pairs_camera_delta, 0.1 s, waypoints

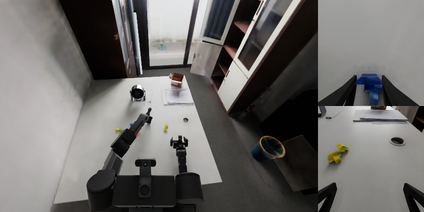R 168 280 1190, -1 -49 87, 100 -2 0, 99. L -101 137 1336, 18 24 95, 92 30 -25, 37. Camera 1158, 1 -63 -77

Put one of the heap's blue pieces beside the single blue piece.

L: position x=+7 y=+6 z=+10 rotation rx=-0.4 ry=+0.0 rz=+0.5 grip=-5
